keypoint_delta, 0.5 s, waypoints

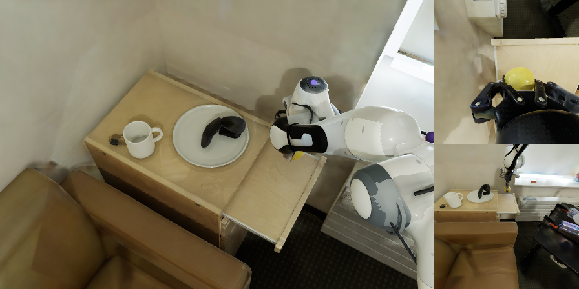R 239 1122 690, 0 100 2, -52 2 -85, 63. Camera 1163, -1 84 54, 100 1 0

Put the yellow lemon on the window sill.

R545443485479501460522498527
